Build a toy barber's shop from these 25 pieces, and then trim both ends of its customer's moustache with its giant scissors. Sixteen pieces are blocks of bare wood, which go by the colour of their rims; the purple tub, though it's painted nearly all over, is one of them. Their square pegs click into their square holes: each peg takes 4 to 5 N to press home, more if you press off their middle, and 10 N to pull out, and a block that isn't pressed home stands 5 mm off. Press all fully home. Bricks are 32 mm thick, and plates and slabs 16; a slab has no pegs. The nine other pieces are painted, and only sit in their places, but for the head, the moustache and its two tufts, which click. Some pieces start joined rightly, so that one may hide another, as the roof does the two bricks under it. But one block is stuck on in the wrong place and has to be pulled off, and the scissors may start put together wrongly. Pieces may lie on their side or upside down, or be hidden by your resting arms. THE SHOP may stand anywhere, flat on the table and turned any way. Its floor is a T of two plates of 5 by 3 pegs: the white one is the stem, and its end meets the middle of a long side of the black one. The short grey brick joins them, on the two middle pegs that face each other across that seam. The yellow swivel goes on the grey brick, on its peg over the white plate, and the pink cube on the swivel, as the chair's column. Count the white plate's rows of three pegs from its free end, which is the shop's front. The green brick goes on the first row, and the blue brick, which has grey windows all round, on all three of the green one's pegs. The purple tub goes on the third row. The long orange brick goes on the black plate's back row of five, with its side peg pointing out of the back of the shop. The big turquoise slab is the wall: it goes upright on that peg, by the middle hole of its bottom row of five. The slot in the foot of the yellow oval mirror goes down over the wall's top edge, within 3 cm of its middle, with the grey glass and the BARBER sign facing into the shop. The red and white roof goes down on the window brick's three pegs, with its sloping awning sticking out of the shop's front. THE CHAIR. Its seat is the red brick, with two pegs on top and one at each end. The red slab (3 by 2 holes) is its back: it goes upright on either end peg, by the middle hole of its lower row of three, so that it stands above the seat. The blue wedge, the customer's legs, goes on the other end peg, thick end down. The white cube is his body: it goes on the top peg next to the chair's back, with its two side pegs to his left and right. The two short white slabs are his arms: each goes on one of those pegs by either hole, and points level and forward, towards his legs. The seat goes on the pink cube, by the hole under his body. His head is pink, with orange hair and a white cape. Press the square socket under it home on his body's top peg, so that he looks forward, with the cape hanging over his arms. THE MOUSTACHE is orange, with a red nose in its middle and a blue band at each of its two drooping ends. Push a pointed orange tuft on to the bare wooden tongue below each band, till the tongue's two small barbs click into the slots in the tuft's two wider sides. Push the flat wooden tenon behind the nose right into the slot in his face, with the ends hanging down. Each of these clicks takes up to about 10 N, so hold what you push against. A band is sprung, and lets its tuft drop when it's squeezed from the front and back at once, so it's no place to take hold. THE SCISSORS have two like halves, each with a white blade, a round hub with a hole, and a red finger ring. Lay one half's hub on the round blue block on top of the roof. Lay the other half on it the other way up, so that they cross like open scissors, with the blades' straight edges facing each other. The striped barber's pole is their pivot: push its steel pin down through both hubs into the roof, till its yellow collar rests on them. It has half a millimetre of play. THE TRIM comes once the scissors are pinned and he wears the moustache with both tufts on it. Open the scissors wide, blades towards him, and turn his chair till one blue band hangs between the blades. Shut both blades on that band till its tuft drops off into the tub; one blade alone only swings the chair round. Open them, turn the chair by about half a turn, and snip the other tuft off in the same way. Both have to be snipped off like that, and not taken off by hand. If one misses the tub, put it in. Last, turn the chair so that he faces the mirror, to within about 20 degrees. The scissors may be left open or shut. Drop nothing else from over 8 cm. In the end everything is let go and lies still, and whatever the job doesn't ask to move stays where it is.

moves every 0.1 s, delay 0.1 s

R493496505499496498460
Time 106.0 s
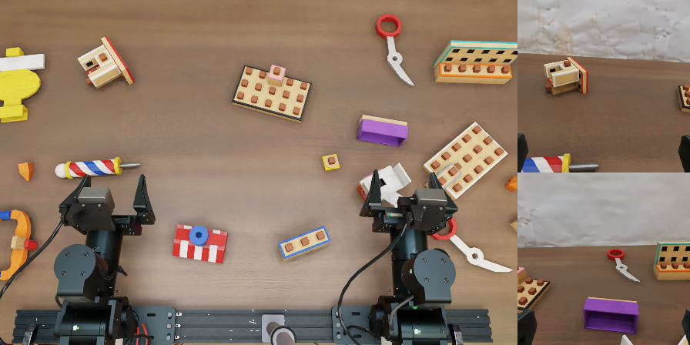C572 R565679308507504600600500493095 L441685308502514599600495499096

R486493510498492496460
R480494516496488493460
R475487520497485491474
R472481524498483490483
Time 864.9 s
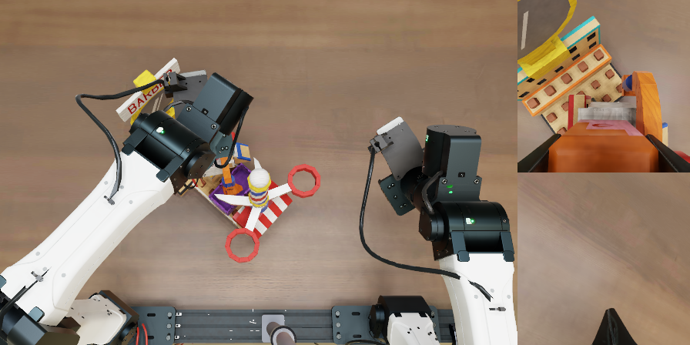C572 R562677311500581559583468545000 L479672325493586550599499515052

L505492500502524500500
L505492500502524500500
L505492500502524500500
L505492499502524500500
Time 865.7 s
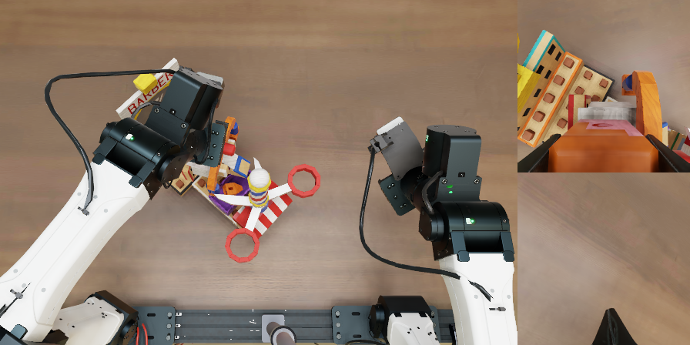C572 R562677311500581559583468545000 L480672324513586549597500474052

L503493497500524500500
L502495494498524501500
L502495494498524501500
L503495494499524501500
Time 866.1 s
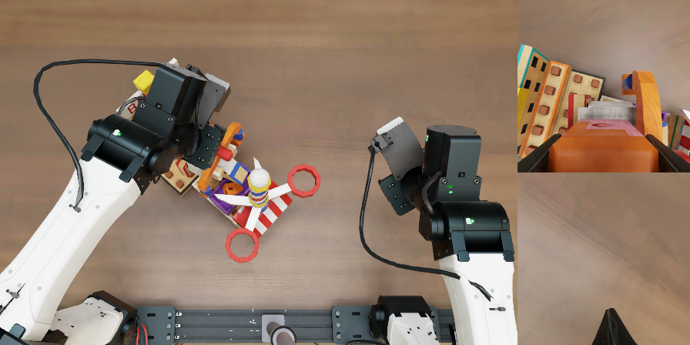C572 R562677311500581559583468545000 L481672324523587544589500454052

L503495495499524500500
L504496497500524500500
L504497499500523500500
L504498499500523500500
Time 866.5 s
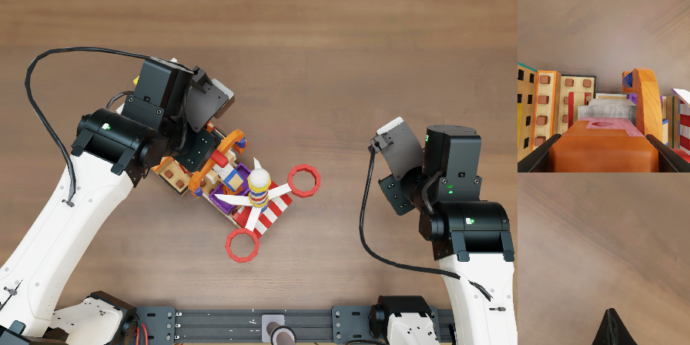C572 R562677311500581559583468545000 L481672322531587538577500436052

L504499499500523500500
L504499500501524499500
L504500500501524499500
L504501500501523499500
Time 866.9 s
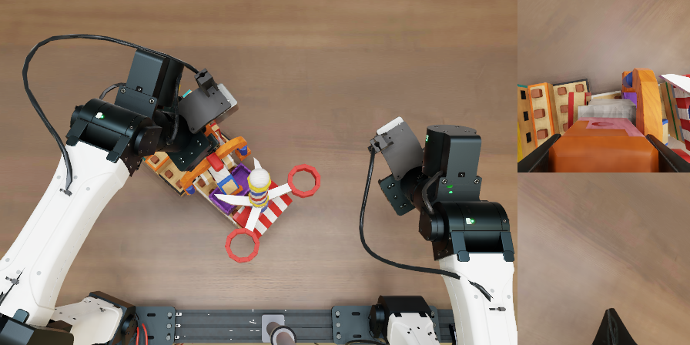C572 R562677311500581559583468545000 L482672322539587530559501419052

L504501500500522499500
L504501501500520499500
L503501501500517499500
L503501501500515499500
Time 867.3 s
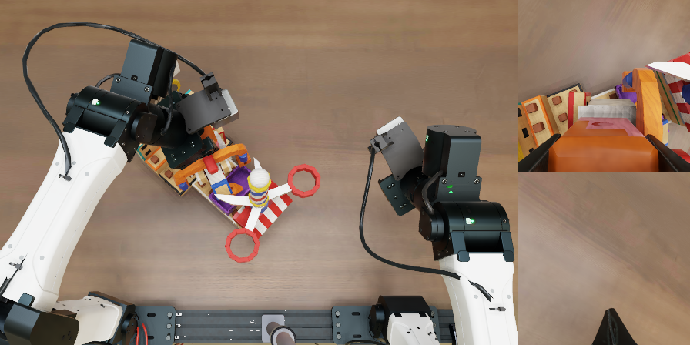C572 R562677311500581559583468545000 L482672321544587522543501410052

L502501502499510499500
L502501502499506499500
L502501503499503498500
L502501503
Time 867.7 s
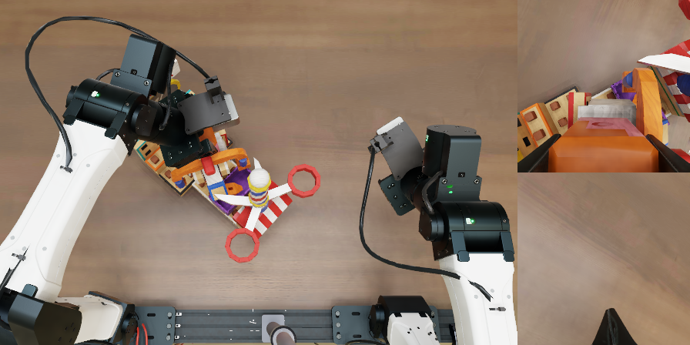C572 R562677311500581559583468545000 L482672321546587518533502406052

L501501503
L501501504
L501501504
L501501504
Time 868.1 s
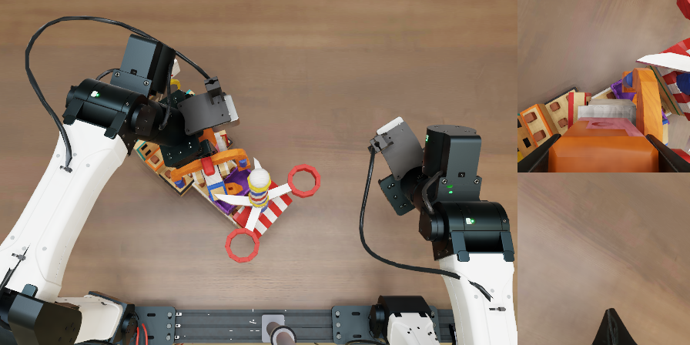C572 R562677311500581559583468545000 L482672320546587517532502405052

L502501504
L502501504
L502501503
L502501503
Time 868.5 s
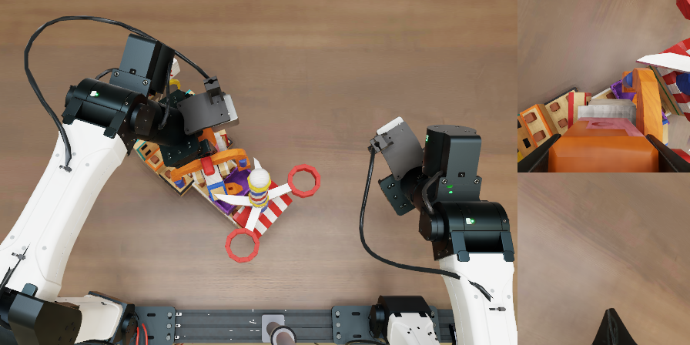C572 R562677311500581559583468545000 L482672321546587517532502405052

L502501503
L500501502499500500514
L499501500500500500511
L498500500500500501506
hold
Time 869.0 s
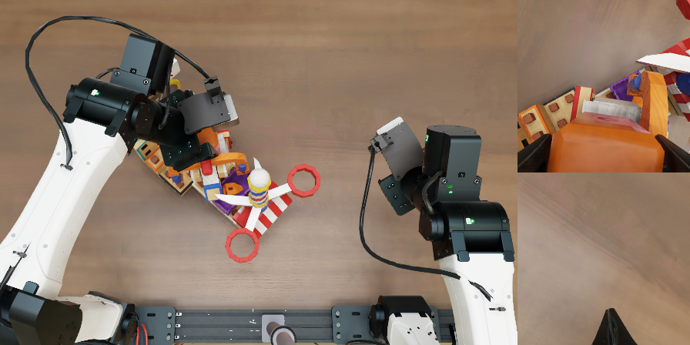C572 R562677311500581559583468545000 L482673321547587517531501405064

L493485498501500500500
L489470496502500499500
L482461495502494500500
L481458493502489501500
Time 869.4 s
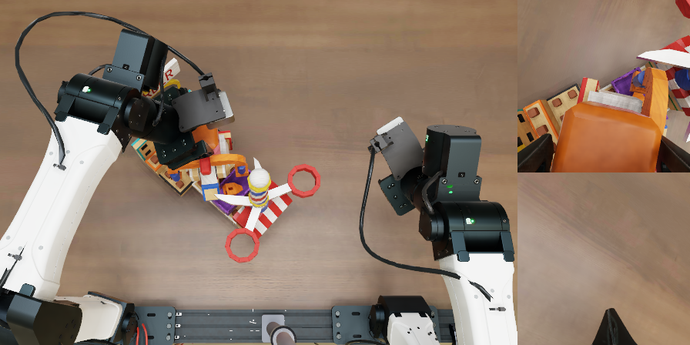C572 R562677311500581559583468545000 L480669321546587518533502405064

L490469493502484500500
L499477496503480500500
L504482497502476499500
L505484499502474498500
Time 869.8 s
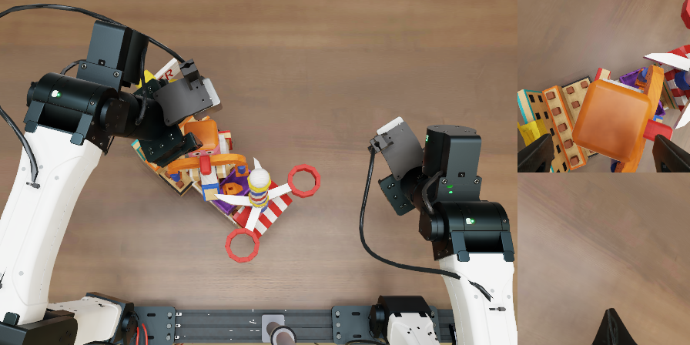C572 R562677311500581559583468545000 L476661320543587525543504410064

L504480502503472496500
L502474505504470495500
L500478500502470497500
L497481495499469498500
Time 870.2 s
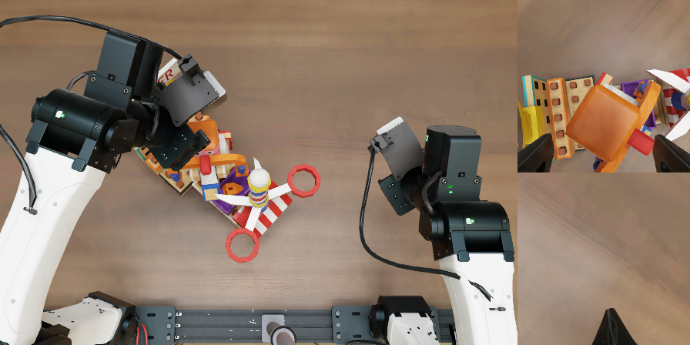C572 R562677311500581559583468545000 L479656319536587535564504424064

L497485496499469499500
L497488498499469499500
L498489500500469499500
L498490501502468499500
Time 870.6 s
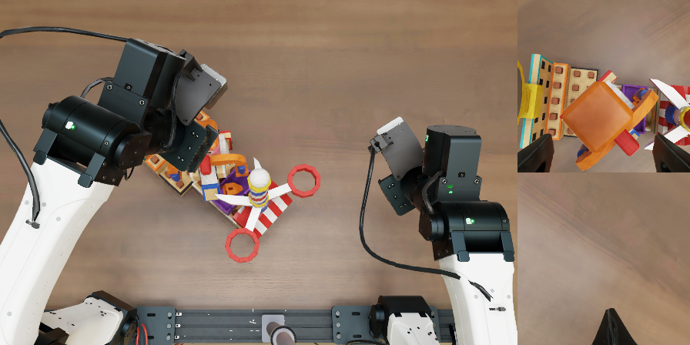C572 R562677311500581559583468545000 L480654317526588540582502442064

L497499501501468500500
L496508500500468501500
L495509501501468500500
L495509501501469500500
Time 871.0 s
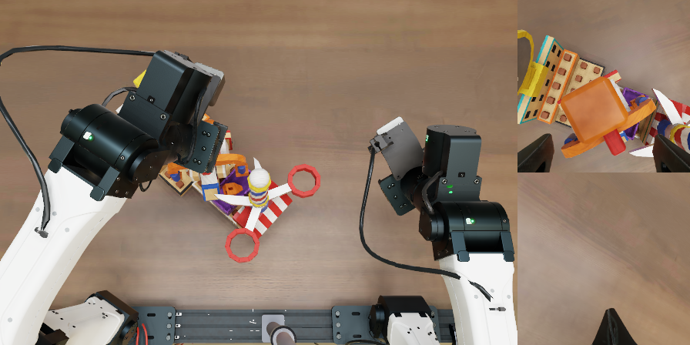C572 R562677311500581559583468545000 L480653316515588545594501465064

L496505502503469499500
L497501503504469498500
L497502502504469499500
L497502502504469499500
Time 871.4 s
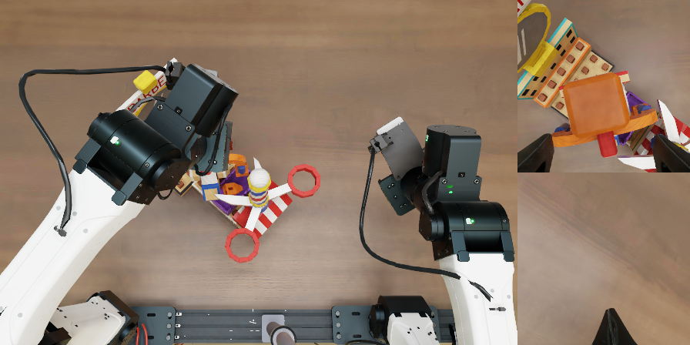C572 R562677311500581559583468545000 L481655315506588547599501487064

L497501501504470499500
L496500501504472499500
L495502502505475500500
L494504504505478500500
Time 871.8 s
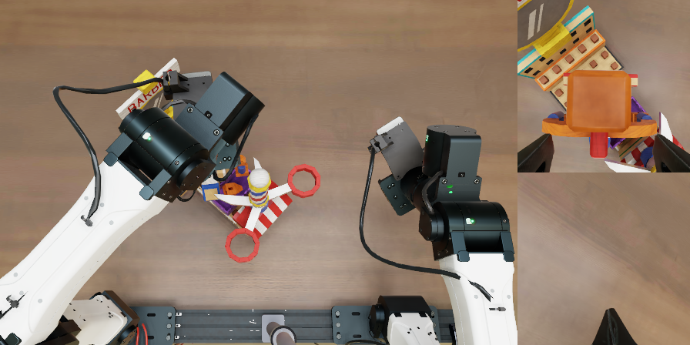C572 R562677311500581559583468545000 L481658315493588546599500515064

L494504505504484501500
L494505506504489501500
L494506506503493502500
L494507507503495502500
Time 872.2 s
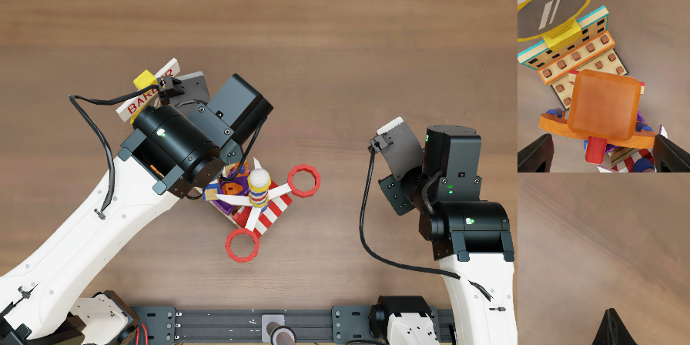C572 R562677311500581559583468545000 L481660315488588546596498528064

L495507508503497502500
L496505508503497502500
L496502507503497502500
L497500505503498502500
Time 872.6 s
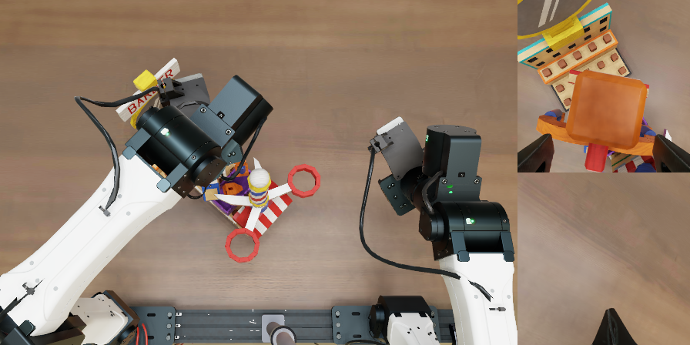C572 R562677311500581559583468545000 L480662316487588545596499530064

L496500505503498502500
L496500505503498502500
L496500504503498502500
L496500504503498502500
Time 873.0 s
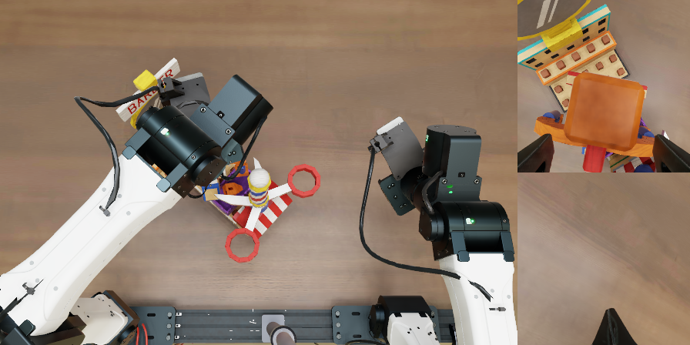C572 R562677311500581559583468545000 L481662316487588546595498530064

L495500504502498502500
L495500504502498502500
L496500503502498502500
L496500503502498502500
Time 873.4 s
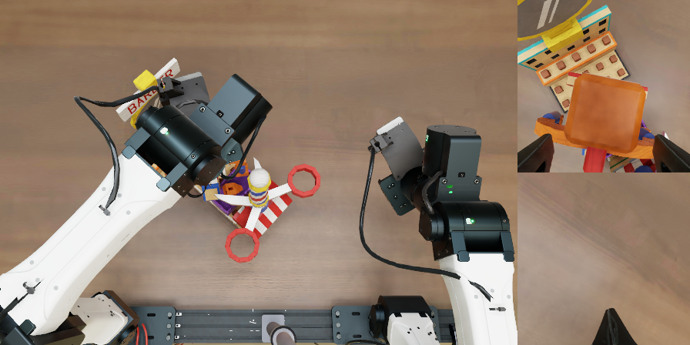C572 R562677311500581559583468545000 L480662317487588546595498530064

L497500503502498502500
L497500503502498502500
L497500503502498502500
L497500503502498502500
L497500503502498502500
L497500503502498502500
L497500503502498502500
L497500503502498502500
L497500502502499502500
L498500501
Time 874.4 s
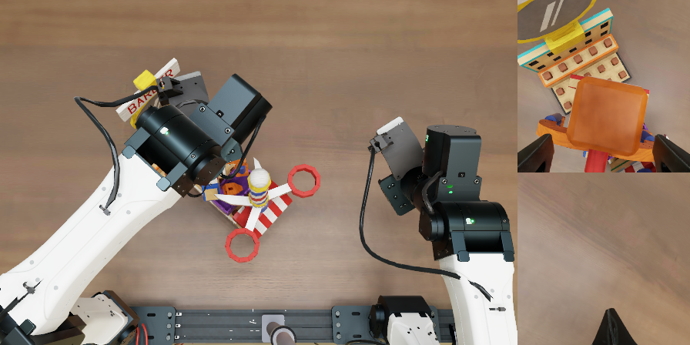C572 R562677311500581559583468545000 L480662317486587547595499531064

hold
hold
hold
hold
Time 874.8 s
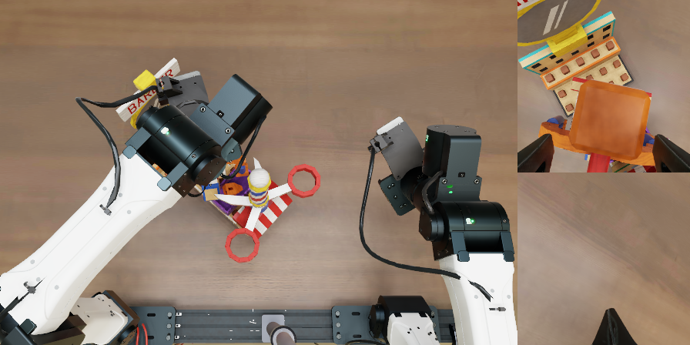C572 R562677311500581559583468545000 L479662317485587547595500531064

L499508505500500500526
L498513509501500500526
L498512509501501499514
L498510510
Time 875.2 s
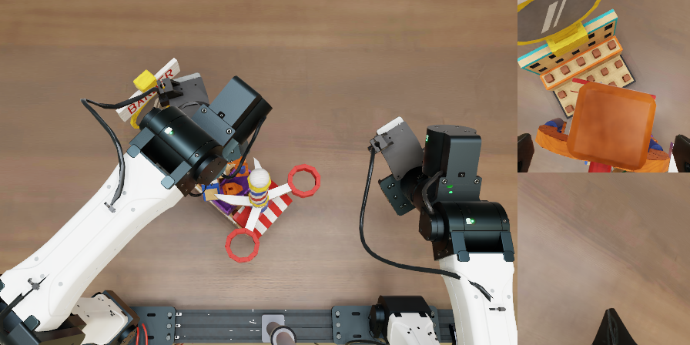C572 R562677311500581559583468545000 L479665318484587546595500532089

L500507510
L500506509
L501505507
L501503506
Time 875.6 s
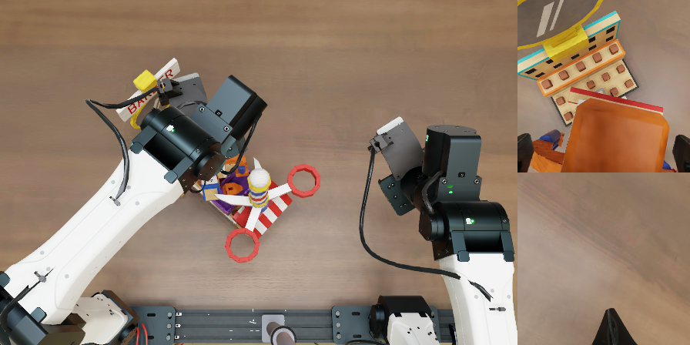C572 R562677311500581559583468545000 L478669321483587547595500533089

L501504505
L501504505
L501506505
L501504503
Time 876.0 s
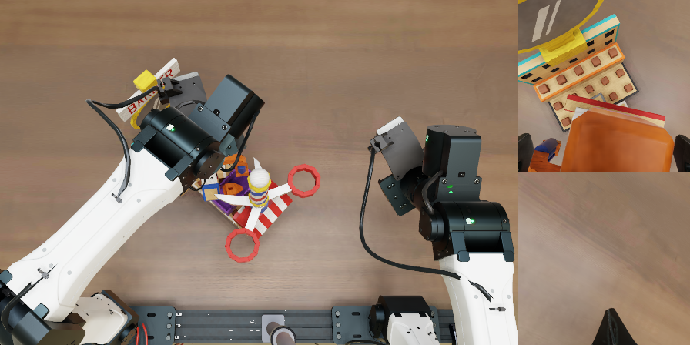C572 R562677311500581559583468545000 L477671323483586548595500533089

L502501502
L502499501
L502499500
L502499500
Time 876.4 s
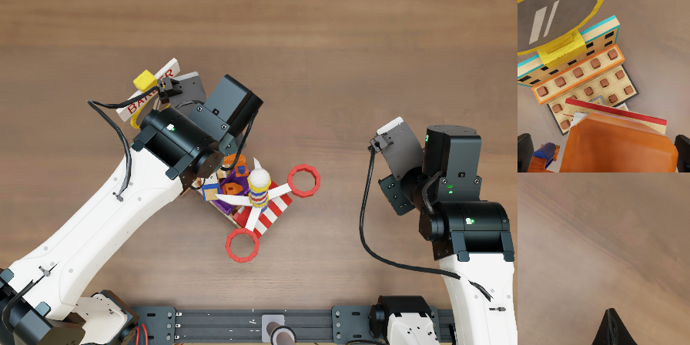C572 R562677311500581559583468545000 L477672323484586548595500532089

L502499499
L502499499
L502499499
L502499499
L502499499
L502499499
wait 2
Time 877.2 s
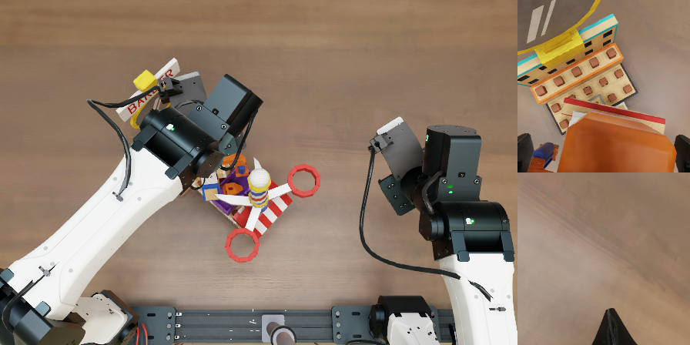C572 R562677311500581559583468545000 L478672323485586548595499532089

hold
L500498500
L500498500500500500495
L500498500501500500495
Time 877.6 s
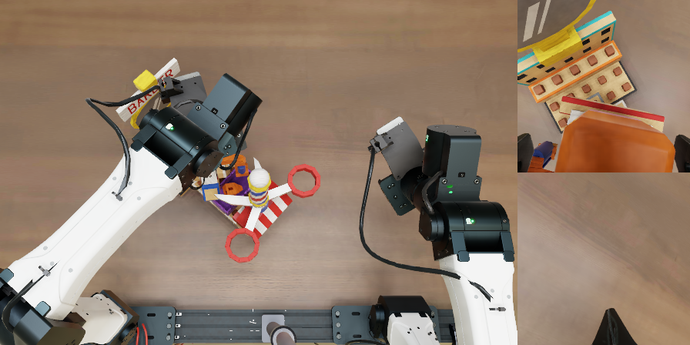C572 R562677311500581559583468545000 L478672323486587547595499531088

L500498500501500500495
L500498500501500500495
L500498500501499500495
L499498500500499500495
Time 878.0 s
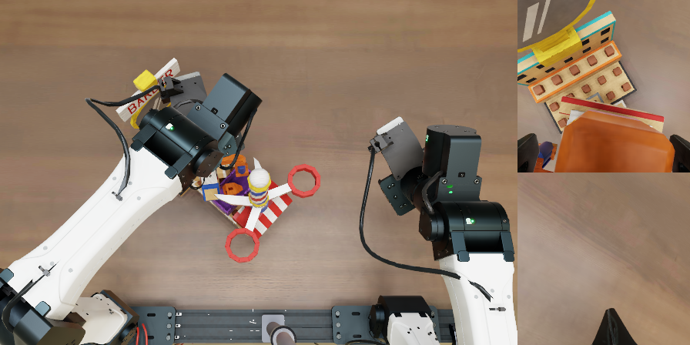C572 R562677311500581559583468545000 L478672323486587547595499531081

L499498500500499500495
L499498500501499500495
L499498500501499500495
L499498500500499500495
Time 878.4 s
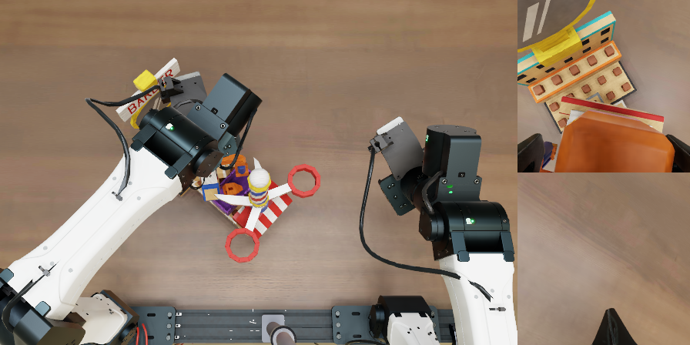C572 R562677311500581559583468545000 L478672323486587547595499531074

L499498500500499500495
L499498500500499500495
L499498500501499500495
L499498500500499500495
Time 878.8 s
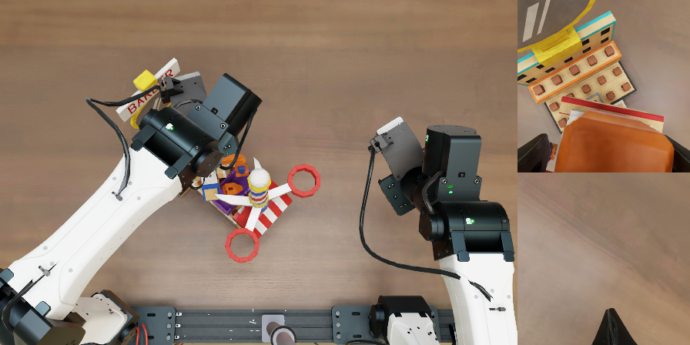C572 R562677311500581559583468545000 L478672323486587547595499531068

L499498500500499500495
L499498500500500500495
L499498500500499500495
L499498500500499500495
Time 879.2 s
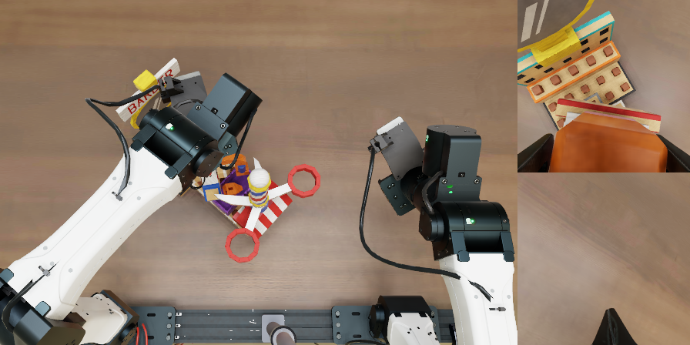C572 R562677311500581559583468545000 L478672323486587548595499530061

L498498500500499501495
L498498499500499501495
L498498499500499501495
L498498499500499501495
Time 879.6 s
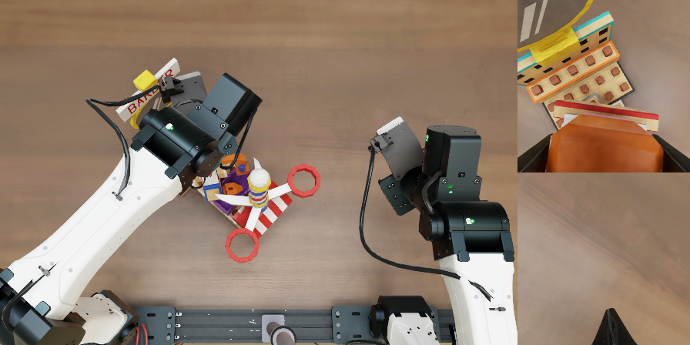C572 R562677311500581559583468545000 L478672323486587548595498530058

L498498499500499501508
L498498499
L498498499
L498498500
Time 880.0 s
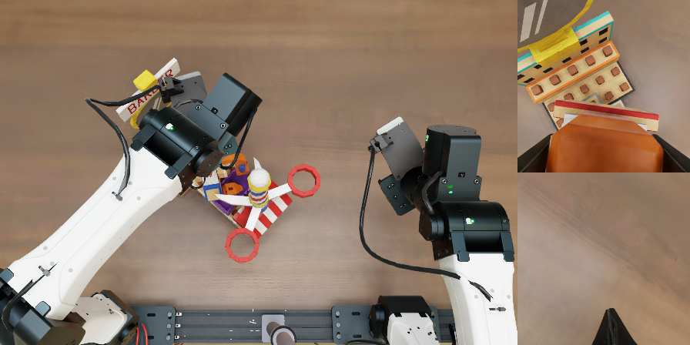C572 R562677311500581559583468545000 L478672323486587548595498531058

L499498500
L499498500
L499498500
L499498500
L499498500
L499498501
L499498501
L499498501
L499498500
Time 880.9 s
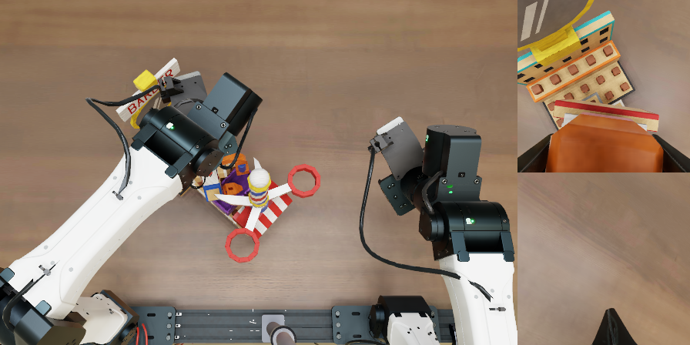C572 R562677311500581559583468545000 L478672323486587547595498531058

L499498500
L499495500502504500500
L500492499502508498500
L500492500502513499500
L500493499502517499500
L500493499503520499500
L503497500503522498500
